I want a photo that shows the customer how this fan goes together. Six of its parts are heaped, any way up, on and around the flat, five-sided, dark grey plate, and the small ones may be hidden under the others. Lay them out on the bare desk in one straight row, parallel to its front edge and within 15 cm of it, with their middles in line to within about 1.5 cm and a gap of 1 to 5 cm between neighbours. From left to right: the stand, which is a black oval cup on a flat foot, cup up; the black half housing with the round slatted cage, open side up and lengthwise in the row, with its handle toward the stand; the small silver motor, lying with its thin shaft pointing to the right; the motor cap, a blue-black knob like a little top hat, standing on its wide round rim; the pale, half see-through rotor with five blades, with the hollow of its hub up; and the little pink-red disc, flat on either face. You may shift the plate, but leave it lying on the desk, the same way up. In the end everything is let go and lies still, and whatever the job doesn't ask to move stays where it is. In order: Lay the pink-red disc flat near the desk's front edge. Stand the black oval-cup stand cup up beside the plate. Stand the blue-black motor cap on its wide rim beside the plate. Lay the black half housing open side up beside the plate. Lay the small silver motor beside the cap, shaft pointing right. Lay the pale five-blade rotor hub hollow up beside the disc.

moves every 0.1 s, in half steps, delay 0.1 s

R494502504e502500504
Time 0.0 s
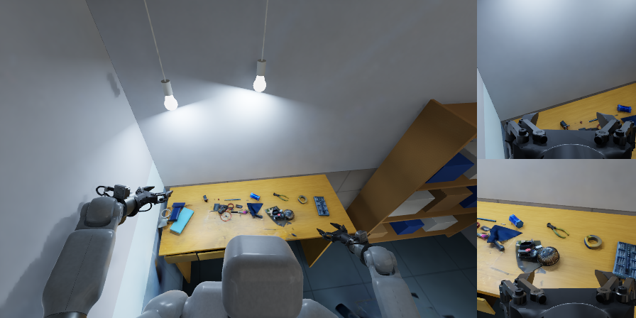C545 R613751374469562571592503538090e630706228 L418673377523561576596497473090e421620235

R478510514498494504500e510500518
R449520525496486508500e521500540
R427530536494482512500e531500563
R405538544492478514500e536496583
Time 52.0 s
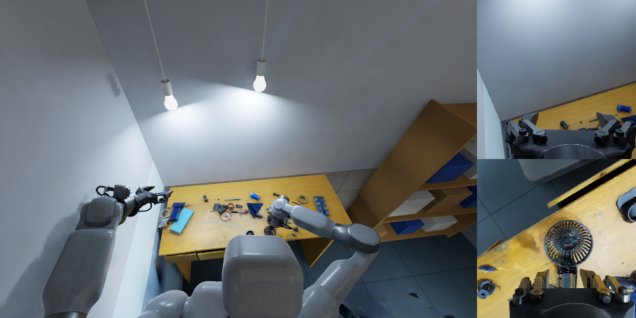C545 R554791397508598519408500538047e620689327 L418673377523561576596497473090e421620235

R496502500e490480508
R504498502
hold
hold
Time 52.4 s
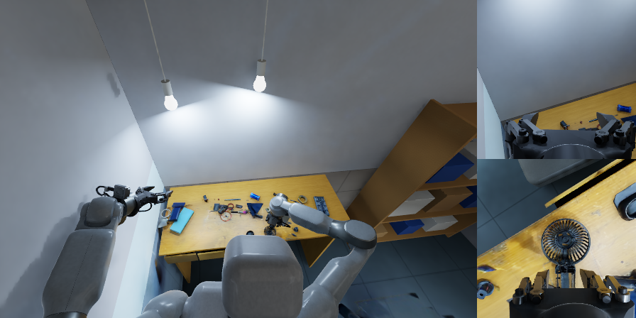C545 R554791397508598518408501538047e618687330 L418673377523561576596497473090e421620235

hold
R500522508
R502546514502502502500
R504550508
R504542500e488504512
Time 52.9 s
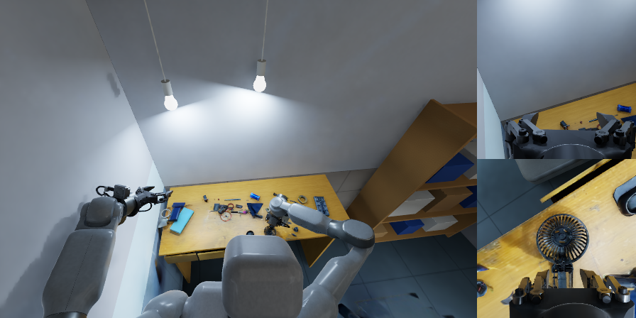C545 R554797399507598519408499539047e617688331 L418673377523561576596497473090e421620235

R502526502e488496512
R504516500
R502506502500500498491
R500502502500500498491
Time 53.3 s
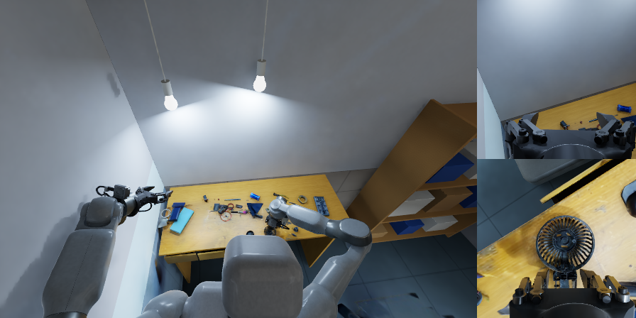C545 R554800399507598518408500539045e616689332 L418673377523561576596497473090e421620235

R500502502500500500482
R502502500500500500482
R502502500500500500482
R502502500500500500484
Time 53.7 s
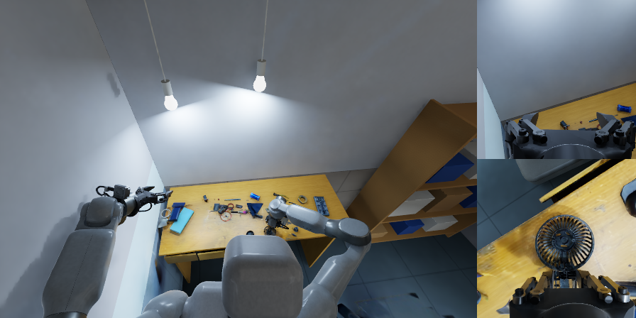C545 R554800400508598519408500539034e615689332 L418673377523561576596497473090e421620235

R502500500500500500491
R502500500500500500491
R502492500500500500491
R502480498
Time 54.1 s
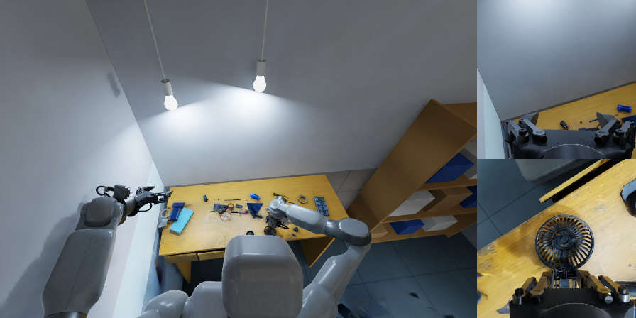C545 R554800399508598518408500539034e616688332 L418673377523561576596497473090e421620235

R500452500
R496430502
R494446508
R494476506e498482500
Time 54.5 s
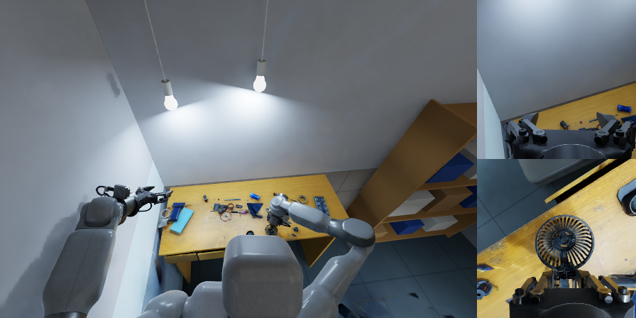C545 R554791400508598518408500539034e617685331 L418673377523561576596497473090e421620235

R496496500e496488502
R496496500
R496496502
R496496500
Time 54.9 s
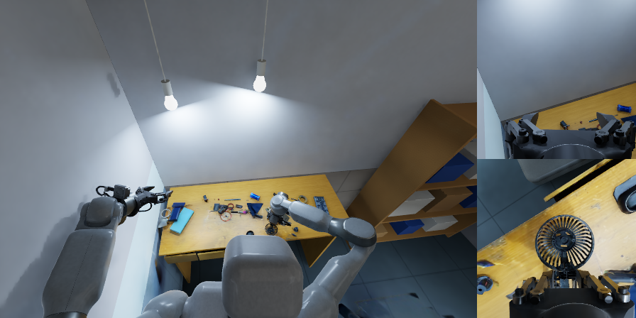C545 R554791399508598518408500539034e617684330 L418673377523561576596497473090e421620235

R496498500
R496498502
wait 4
R496484498504498512490
R492468494509496524490
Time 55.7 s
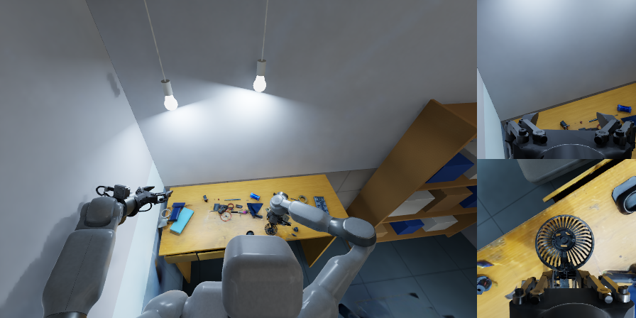C545 R553790399506598519408498538034e618684329 L418673377523561576596497473090e421620235

R489474476509496528490
R479490460505496528490
R487502470508452506490
R500504486512408482490
